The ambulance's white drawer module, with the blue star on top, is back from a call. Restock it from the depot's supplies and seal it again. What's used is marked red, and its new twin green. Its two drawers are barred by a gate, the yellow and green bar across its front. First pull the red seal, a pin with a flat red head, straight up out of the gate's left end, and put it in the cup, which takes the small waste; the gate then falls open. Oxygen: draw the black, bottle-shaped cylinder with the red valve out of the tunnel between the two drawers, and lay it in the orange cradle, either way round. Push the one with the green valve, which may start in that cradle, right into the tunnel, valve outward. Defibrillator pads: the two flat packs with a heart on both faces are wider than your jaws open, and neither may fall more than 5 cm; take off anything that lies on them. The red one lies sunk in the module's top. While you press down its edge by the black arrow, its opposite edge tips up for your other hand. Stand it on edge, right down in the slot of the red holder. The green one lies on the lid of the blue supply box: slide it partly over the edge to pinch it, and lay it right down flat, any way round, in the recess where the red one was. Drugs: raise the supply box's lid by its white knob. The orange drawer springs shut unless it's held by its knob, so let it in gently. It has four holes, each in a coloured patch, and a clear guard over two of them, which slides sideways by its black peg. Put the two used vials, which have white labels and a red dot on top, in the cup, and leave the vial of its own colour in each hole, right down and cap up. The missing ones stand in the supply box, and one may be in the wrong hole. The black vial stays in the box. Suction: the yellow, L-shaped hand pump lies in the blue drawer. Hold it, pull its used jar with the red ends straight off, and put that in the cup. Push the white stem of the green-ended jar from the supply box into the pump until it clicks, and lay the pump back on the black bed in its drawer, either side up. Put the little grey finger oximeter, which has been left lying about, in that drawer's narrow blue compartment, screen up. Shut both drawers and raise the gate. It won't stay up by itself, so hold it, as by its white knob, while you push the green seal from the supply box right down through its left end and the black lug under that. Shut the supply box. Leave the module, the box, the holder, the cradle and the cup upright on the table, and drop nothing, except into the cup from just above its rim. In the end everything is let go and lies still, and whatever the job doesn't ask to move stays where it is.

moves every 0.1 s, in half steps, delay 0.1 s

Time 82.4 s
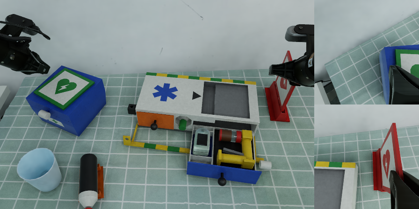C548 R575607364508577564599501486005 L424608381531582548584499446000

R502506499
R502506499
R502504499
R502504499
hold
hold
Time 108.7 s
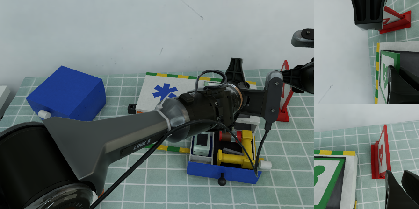C548 R574605357509577564599501485017 L543605354544557569489580441005

hold
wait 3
L499500503
L499500506
L499504506
L499510506
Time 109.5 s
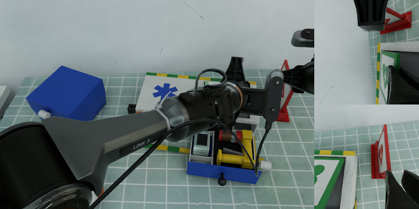C548 R574605357509577564599501485017 L543605354544557569489580442005

L498512504
L498512504
L498512504
L497514502
L497514502
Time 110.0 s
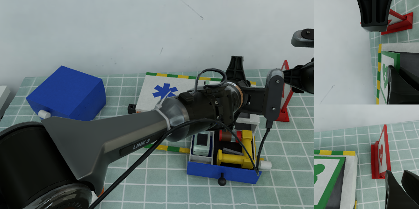C548 R574605357509577564599501485017 L543604354545556570490581442005

L497514502
L497512502
L498510501
L500508500
L500506500
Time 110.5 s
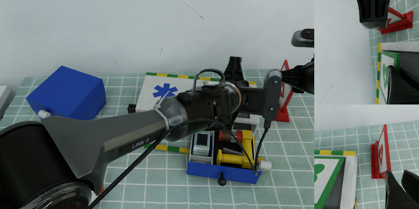C548 R574605357509577564599501485018 L543605354545556570490581442005

L500504500
hold
hold
hold
L501504497502500499514
L501508497503502501506
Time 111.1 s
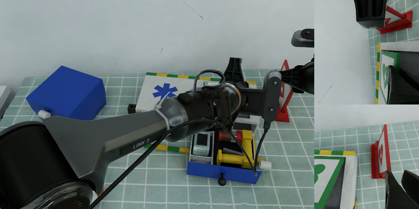C548 R574605357509577564599501485018 L542606354545556569490580441008

L501522490502500499509
L499536484500500500505
L499548479
L501550478
L505534482
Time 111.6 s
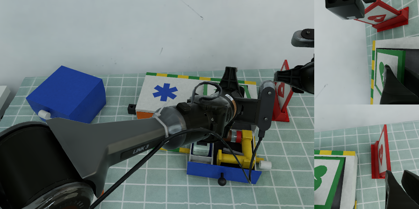C548 R574605357509577564599501485018 L541612353545556570490581442017

L504518476
L502506470
L500500469
L502488473
L501484476
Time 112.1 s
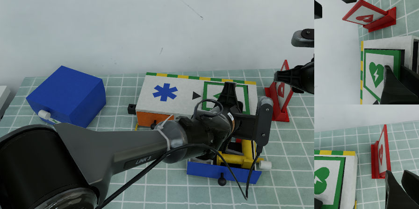C548 R574605357509577564599501485018 L541616348545557569489580441017

L501486476
L498488475
L498490475
L497488481
L497488488
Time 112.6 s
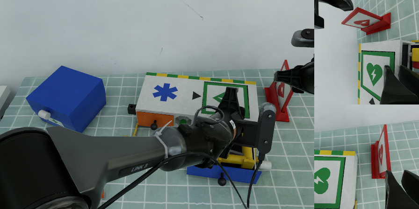C548 R574605357509577564599501485018 L541617344547557568488580441017

L497486495504496500500
L496484498506496498500
L496484500504496500500
L497484499504496500500
L497484499
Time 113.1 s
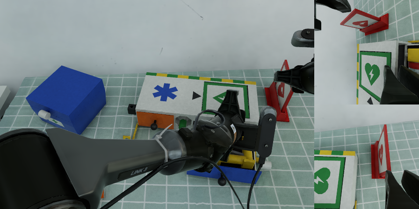C548 R574605357509577564599501485018 L541616343546556568488580442017

L497486499
L497492499
hold
hold
hold
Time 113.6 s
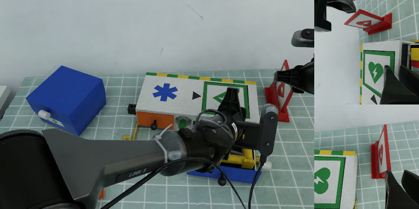C548 R574605357509577564599501485018 L541614343546555570489581443017

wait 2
L484476505499496498500
L469452510498492497500
L460438516498490497500
R479494482489502502514 L446438527500486496500
R459488462479502504514 L434448537500482496500
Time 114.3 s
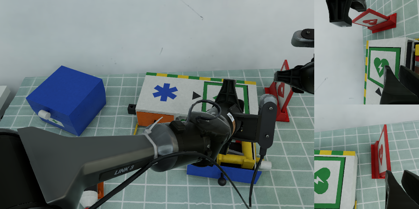C548 R574605356509577563599501485021 L537607343545555571493581442017

R445482450473504505507 L427452541498480494500
R441492447471504506500 L426454540498482494522
R440508446471504506500 L424454536497482495522
R441518445471504506500 L425456535497482495510
R443528446471504506500 L422460530496482493500
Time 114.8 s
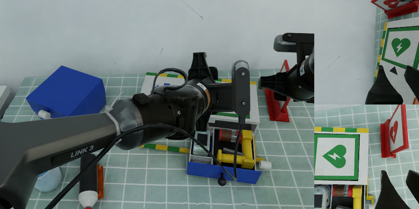C548 R563604346507588547599500484031 L524596350538554576504581441038

R442536449469506508500 L420464527496482493500
R441542447469506508500 L416466525496482493500
R460530466479504504500 L442478517497488495500
R460530466479504504500 L441488516493486497500
R454536461476504503500 L431496515491484496500
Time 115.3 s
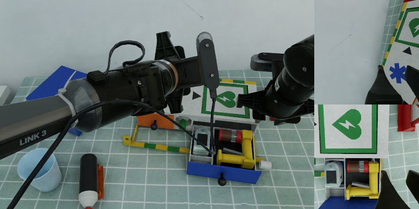C548 R552611335504596529598501482031 L508588355529555578516578440039

R443542451471506506500 L416496517488482496500
R459530465479504504500 L438498513492488495500
R480516484488504503500 L436504512491488496500
R493506497 L430510509489486498500
R498502501 L418512512486482497500
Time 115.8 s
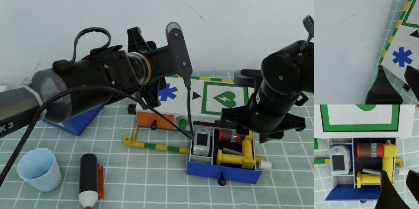C548 R545616329502598518598501481031 L495588357523559577524573436039

L411518509483482496500
L412524506481482496500
L412526503481482496500
L413528498481482493500
L415528492479482490500
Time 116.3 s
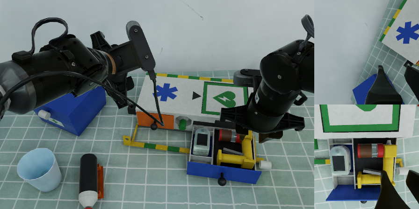C548 R544616329502598517598501480031 L475593357514570570536563431039

L415528490481482488500
L417526484481482486500
L419526480482482483500
L429522481484484482500
L428518477485484476500
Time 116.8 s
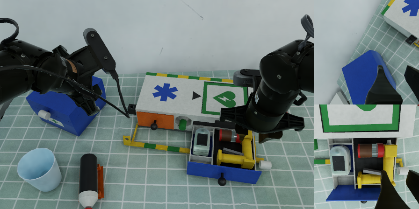C548 R544616329502598517598501480031 L460598354512578562550549428039

L425516474486482474500
L441510481491486478500
L444508483494484475500
L440508484495482470500
L431516484496478464500
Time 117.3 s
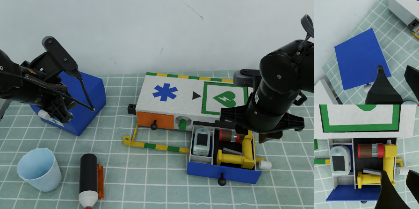C548 R544616329502598517598501480031 L447601348519581556566532432039

L431522489497478462500
L437526495499478465500
L445526499500480469500
L453528501500482474500
L461530501499484479500
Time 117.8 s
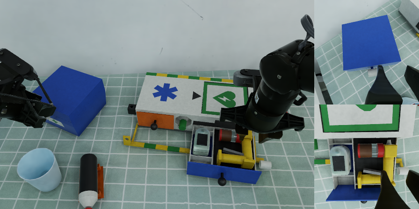C548 R544616329502598517598501480031 L434604346529575559581513443039

L466528502499486484500
L471526502497490488500
L473524503498492489500
L478522502496492490500
L478522502496492490500
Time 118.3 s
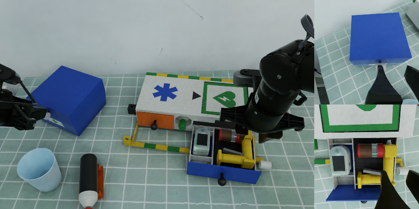C548 R544616329502598517598501480031 L428607346532571562586505450039

L479522501496492490500
L478522499497492492500
L484518501497496495500
L488516500
L493514500
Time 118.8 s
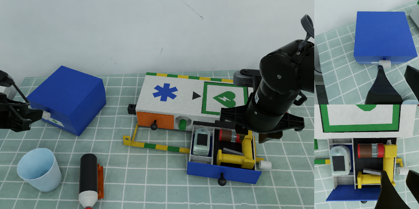C548 R544616329502598517598501480031 L426609346533570563589500453039

L492512503
L492512503
L492512503
L494508502
L494504502
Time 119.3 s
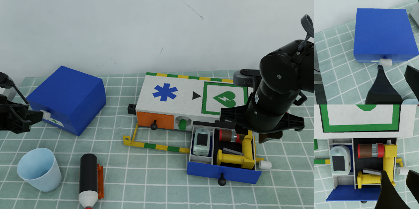C548 R544616329502598517598501480031 L425610346533571562589499454039

hold
hold
hold
hold
L505512511
L510524520
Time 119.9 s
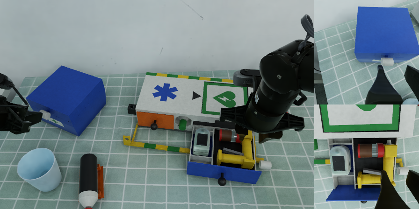C548 R544616329502598517598501480031 L425611346533571562589499454039

L512528523503498501500
L507520519
L505516516
L506518513
L507520512
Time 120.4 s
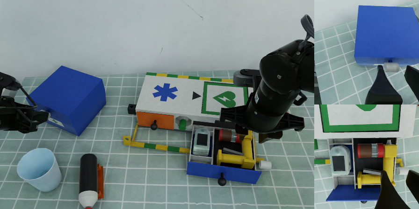C548 R544616329502598517598501480031 L426615350533570563589498455039

L505518511
L503516512
L503514512
L505512511
L504508510
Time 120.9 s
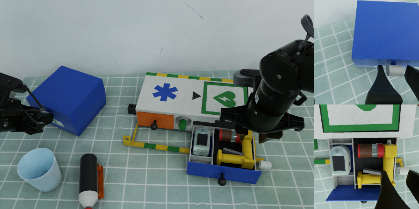C548 R544616329502598517598501480031 L427618351534570563589498455039

L502504506
L500502504
L500500504
hold
hold
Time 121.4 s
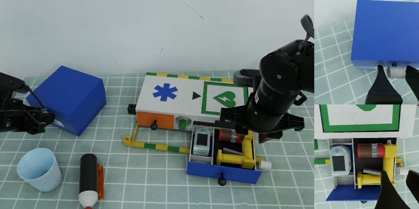C548 R544616329502598517598501480031 L427619352533570563589498455039

hold
L500500500501500502461
L500500500501500502461
L500500500501500502476
L500500500500500500479
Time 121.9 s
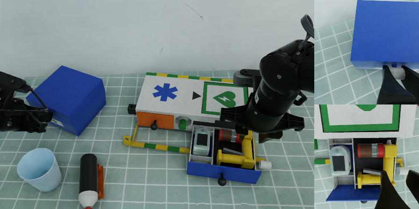C548 R544616329502598517598501480031 L427619352533570563589499455022

L500500500500500500479
L500500500500500500479
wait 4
L502466503
L504432507
L509406518
L513390525503500501490
L519390538
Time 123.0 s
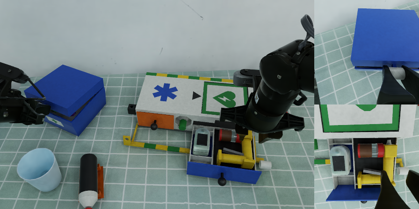C548 R544616329502598517598501480031 L428610354532571562589500454022

L524396546
L531408553
L533420560
L533434564
L536444567
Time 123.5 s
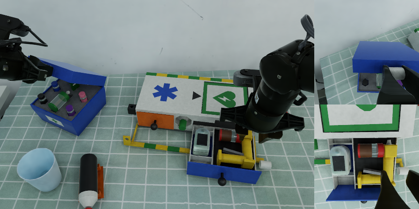C548 R544616329502598517598501480031 L435591367533570564589500454022

L536456567
L533466567
L523478547
L522486545
L523490547
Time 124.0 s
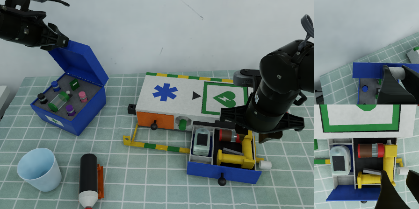C548 R544616329502598517598501480031 L442585380533570563589500454022

L523492547498498501490
L512496530
L508500523
L508500523
L508502523
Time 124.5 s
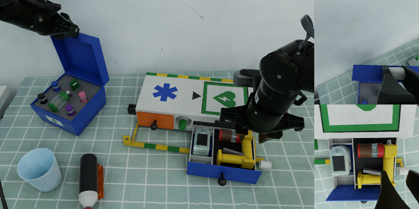C548 R544616329502598517598501480031 L446585389533570563589500454022

L506502520
L502502515
L503502512
L501502513
L501502513
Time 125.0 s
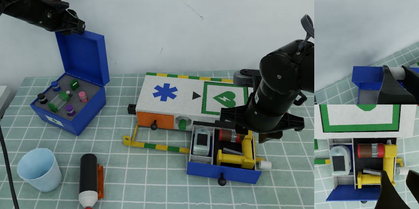C548 R544616329502598517598501480031 L448585393533570563589500454022

L499502510
L498500504
L496500500
L493500497
L493498497
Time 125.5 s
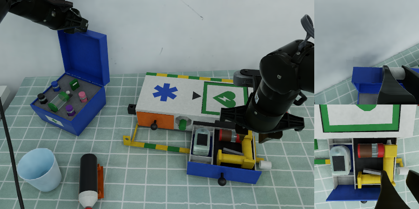C548 R544616329502598517598501480031 L449586395533570563589500454022

L493498497
L493500497
L493500497
L494500499
L494500499
L497498499
L497500499
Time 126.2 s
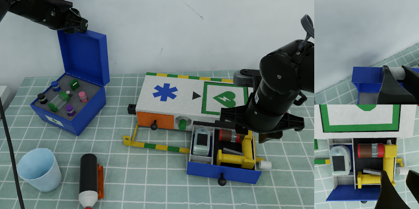C548 R544616329502598517598501480031 L449586395532571563589500454022

L497500499502498499514
L498500501502498499513
L498500501502498499510
L501494502
L501494502
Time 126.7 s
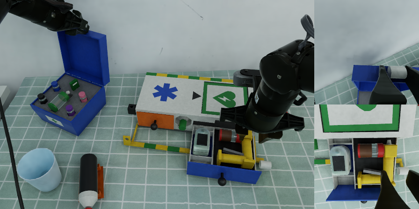C548 R544616329502598517598501480031 L449587394532572562589499455033

L501494502
L500494500
L502494499
L502496499
hold
